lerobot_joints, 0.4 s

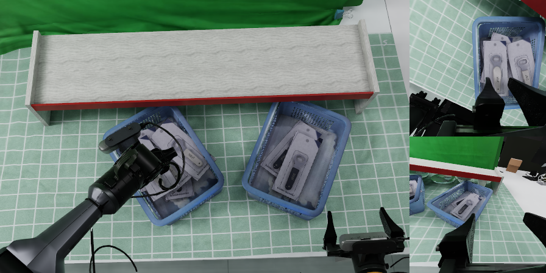R joints 4 3 1 -15 25 5, 174 -309 141, 92 -4 -39, 3 -99 16, 100. L joints -38 93 -66 15 60 -75, 288 136 124, 23 8 -97, 49 -87 4, 40. Camera 28 11 1024, 35 -1 -94, -2 -100 0
{"right_j1.pos": 4.2, "right_j2.pos": 2.5, "right_j3.pos": 0.7, "right_j4.pos": -14.9, "right_j5.pos": 25.2, "right_j6.pos": 5.2, "right_grip.pos": 100, "left_j1.pos": -37.6, "left_j2.pos": 92.7, "left_j3.pos": -66.4, "left_j4.pos": 15.1, "left_j5.pos": 60.3, "left_j6.pos": -74.6, "left_grip.pos": 41}

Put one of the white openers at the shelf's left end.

{"right_j1.pos": 4.2, "right_j2.pos": 2.5, "right_j3.pos": 0.7, "right_j4.pos": -14.9, "right_j5.pos": 25.2, "right_j6.pos": 5.2, "right_grip.pos": 100, "left_j1.pos": -39.0, "left_j2.pos": 97.7, "left_j3.pos": -70.7, "left_j4.pos": 16.1, "left_j5.pos": 63.1, "left_j6.pos": -78.0, "left_grip.pos": 41}
